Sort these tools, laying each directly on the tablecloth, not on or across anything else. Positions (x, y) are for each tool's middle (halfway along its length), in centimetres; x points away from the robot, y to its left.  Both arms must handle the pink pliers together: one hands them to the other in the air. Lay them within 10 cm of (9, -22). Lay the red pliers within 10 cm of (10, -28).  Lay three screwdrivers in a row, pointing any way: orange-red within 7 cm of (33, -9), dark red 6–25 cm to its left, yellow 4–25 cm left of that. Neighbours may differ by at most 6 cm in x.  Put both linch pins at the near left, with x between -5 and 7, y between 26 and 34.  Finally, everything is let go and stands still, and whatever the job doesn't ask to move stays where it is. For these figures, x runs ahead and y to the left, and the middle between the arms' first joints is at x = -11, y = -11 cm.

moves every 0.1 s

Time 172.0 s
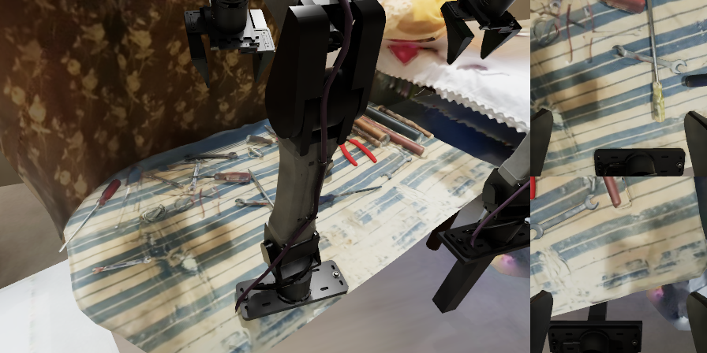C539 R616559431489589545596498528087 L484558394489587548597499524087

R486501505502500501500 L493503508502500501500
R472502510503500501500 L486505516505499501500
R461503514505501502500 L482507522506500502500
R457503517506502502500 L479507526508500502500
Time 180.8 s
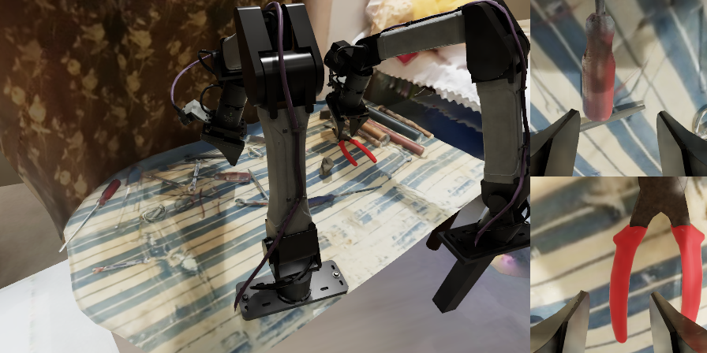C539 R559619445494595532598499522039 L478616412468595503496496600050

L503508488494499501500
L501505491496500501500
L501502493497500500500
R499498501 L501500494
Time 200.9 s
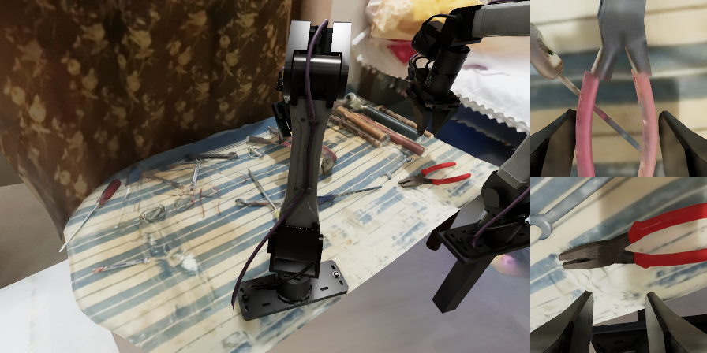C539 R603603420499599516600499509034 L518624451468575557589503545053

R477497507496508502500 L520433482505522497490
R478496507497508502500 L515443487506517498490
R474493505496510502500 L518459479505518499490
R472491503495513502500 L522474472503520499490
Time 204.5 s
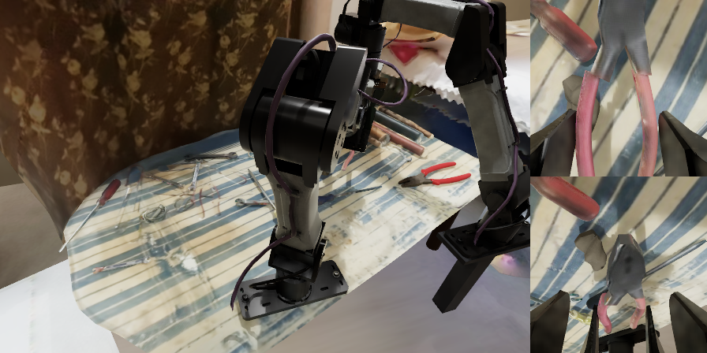C539 R561598435498600495591500458065 L551606413535557574591500458053

R503500498
R503500498
R503500498
R502500498
R502500498
R502500498
R502500498
R502499498
R502499499
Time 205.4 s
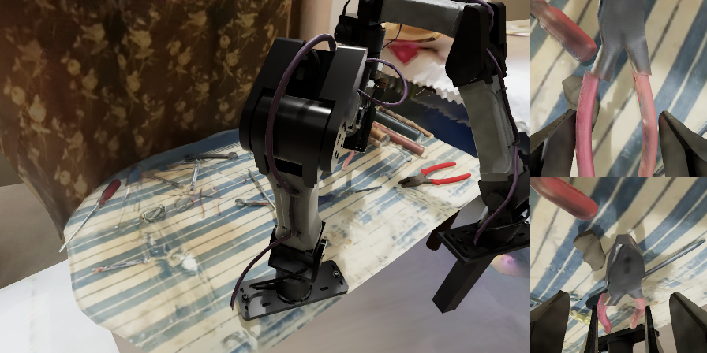C539 R561598435499600495591499458065 L551606413535557574591500458053

R502499499
R502499499
R502499499
R502499499
R502498499
R500507495
R498514492
R496513494
R488508503506500504500
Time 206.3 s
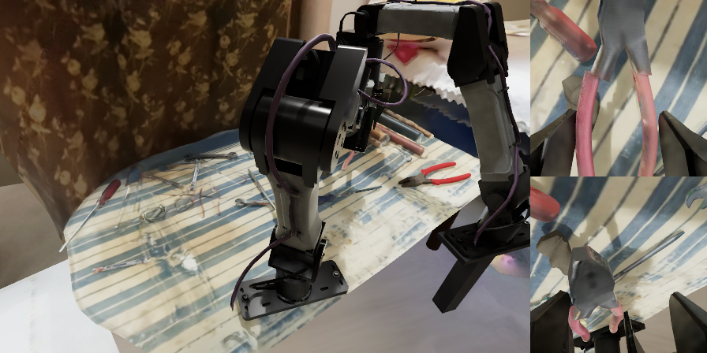C539 R564604428505599485591489459065 L551606413535557574591500458053

R483504510510500507500
R483504512511500508500
R483505512511500508500
R484503513510500507500
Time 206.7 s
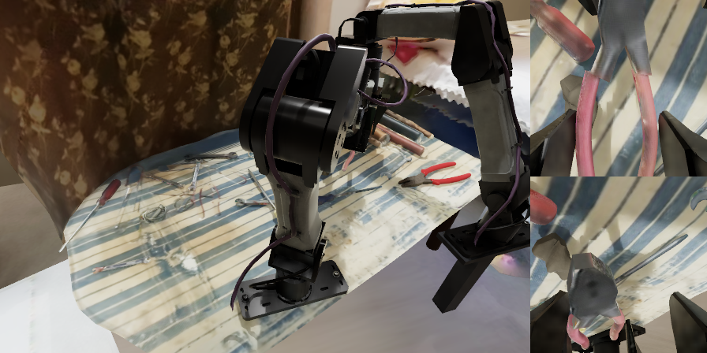C539 R564606427505599486591489459065 L551606413535557574590499457053

R484503513510500507500
R484503514510500507500
R484504513510501507500
R484502515510501508500
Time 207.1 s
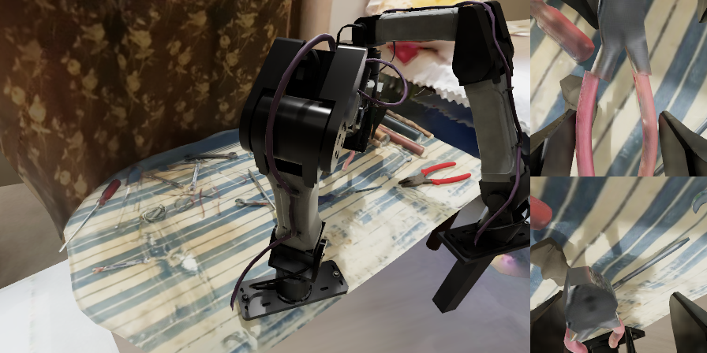C539 R563609425506599485591488459065 L551606413535557574590499457053

R484498516510501508500
R484496517511500508500
R484495517511500508500
R485495517510500508500
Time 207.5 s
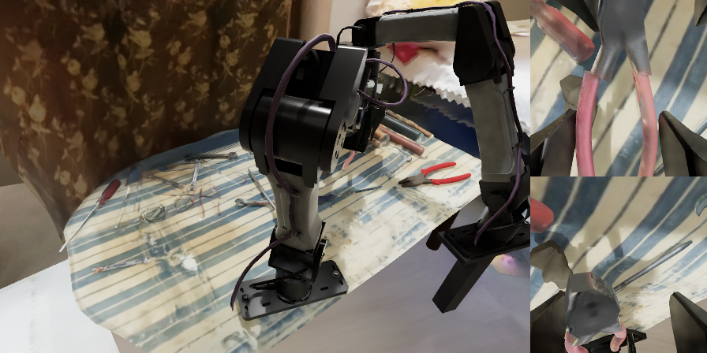C539 R563610425505599486591490459065 L551606413535557574590499457053

R485495516510500507500
R487496515509500507500
R489497512507500505460
R492499510505500504460
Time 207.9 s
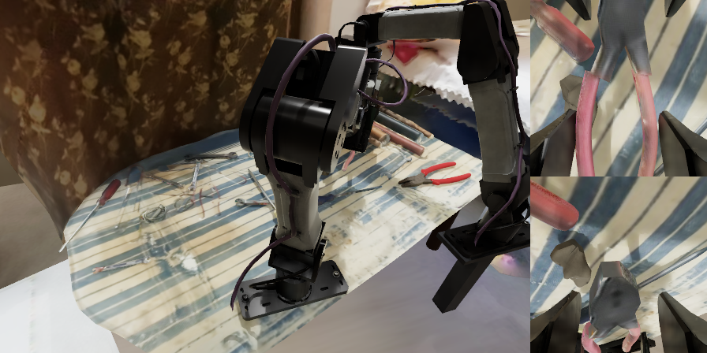C539 R560608428500600492591497459041 L551606413535557574590499457053

R495501506502500502460
R497501504501500501469
R497501504501500501469
R498501504501500501469
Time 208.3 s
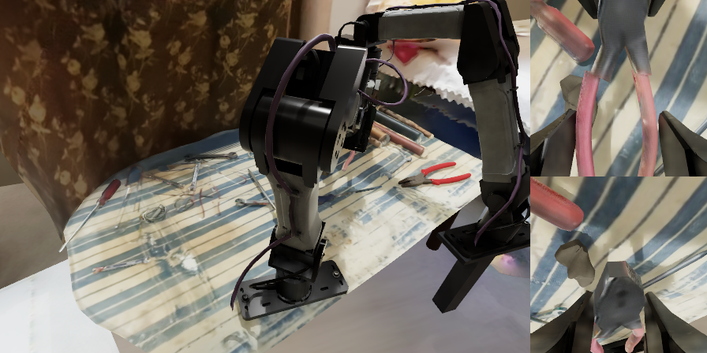C539 R560608428499600493591498459032 L551606413535557574590500457053

R498501504
R498501504
R498501503
R499501503
R499501502
R499501502
R499501502
R499501502
R499501502
R499501502
R499501502
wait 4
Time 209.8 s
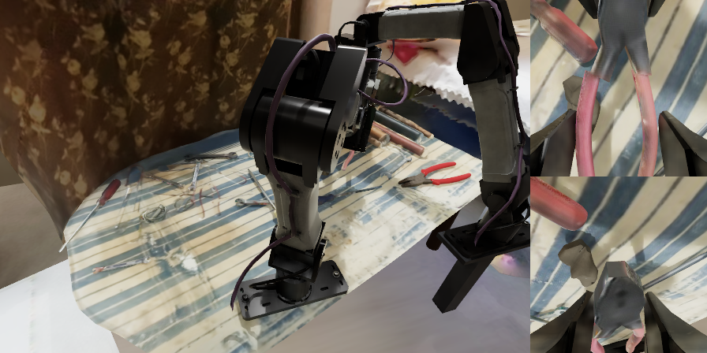C539 R560608429499600493591498459032 L551606413534557574591500458053

L500500499499500500523
L500500499499500500523
L501500499499500500521
R504500494498500498490
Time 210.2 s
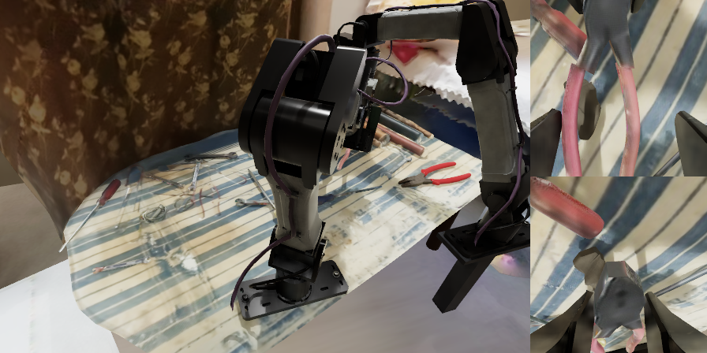C539 R558609431496600497591502459032 L551605413535557575591500458075

R507499492497500497490 L500503500
R507498492497500497490 L500503500
R507498492497500497490 L500502500
R506498492497500497490 L498489495
R505498493497500498490 L495476490
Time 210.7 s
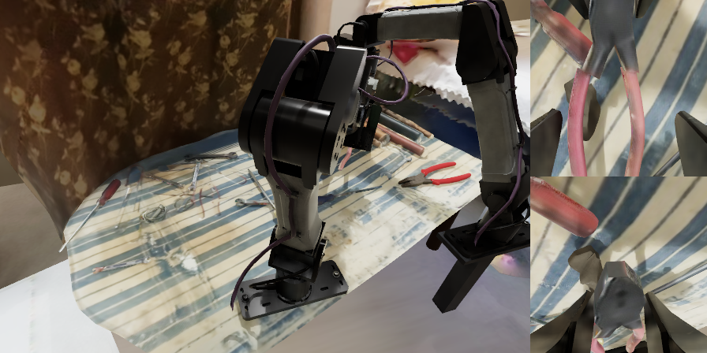C539 R558609430498600495591500459032 L551603413535556575591500458075

R504499495 L482473485495501504500
R502499497 L470475482491503507500
R501499499 L471492483489503508500
L466512483484505512500
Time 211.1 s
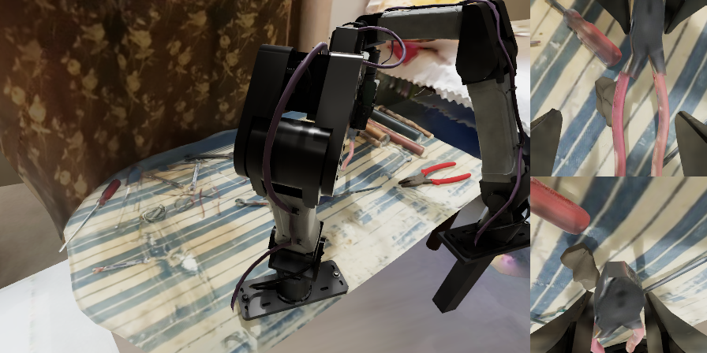C539 R559609429499600494591498459032 L544591413532557575592501460075

L464524482480508514500
L467523485482508512500
L467525489481509512500
L467530489480511513500
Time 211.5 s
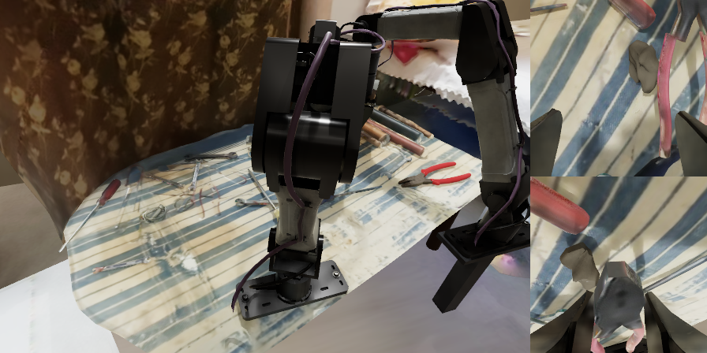C539 R559609429499600494591498459032 L533594412527569567590505457075

L473526490483509511500
L472526493482510510500
L472526497481511510500
L467528504480511511500
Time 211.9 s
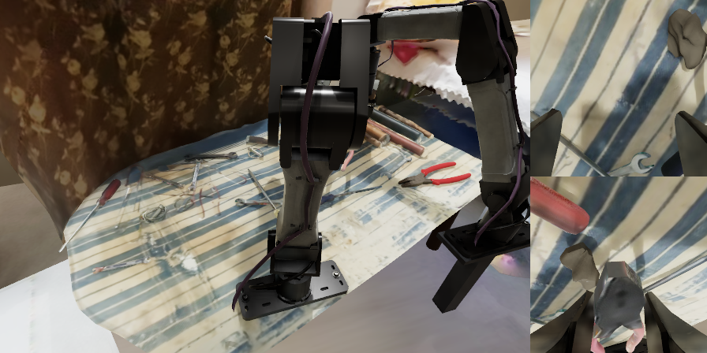C539 R559609429499600494591498459032 L522598416522580556588509453075

L466531505479511511500
R506500491501505500490 L471532503478512510500
R513500483501509501490 L472530503478511510500
R520500474501514501490 L474529503479511509500
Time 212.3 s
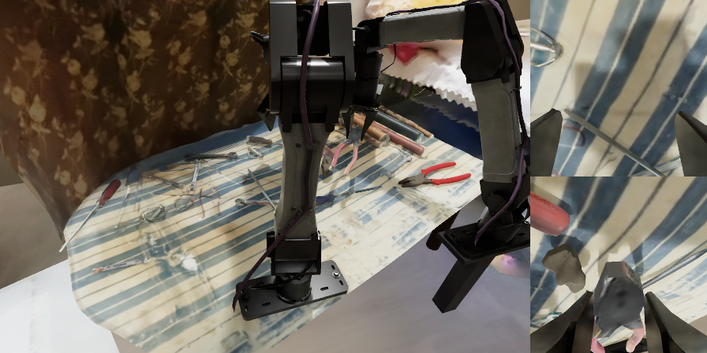C539 R563611424502600490589494456032 L513604424518588543583510446075

R519494475503517503490 L474529501479510509500
R516493478505518505490 L473528500479509509500
R516496480505519505490 L474528499478508509500
R517499480504520505490 L475527498478508509500
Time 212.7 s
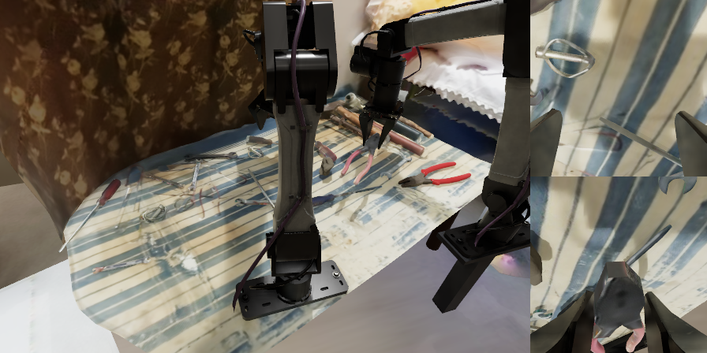C539 R571609414501600491582494443032 L506609432514594533579510439075

R516500479504520505490 L476527496478508509500
R515499479504520505490 L478527493478507508500
R515499478503520506490 L478527492478507507500
R515500479503521506490 L480526490478506507500
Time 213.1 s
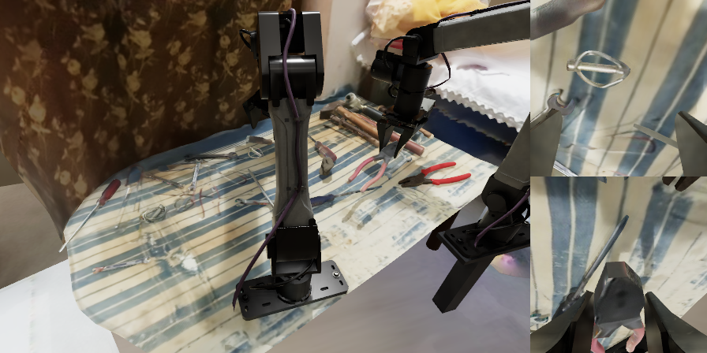C539 R578609404499600493571496430032 L501613439508597524575509435075

R515501478502521506490 L480525489478506506500
R514501477501521506490 L482524487478506506500
R513501476501520506490 L483524486478505505500
R513504476500520506490 L484523483478505505500
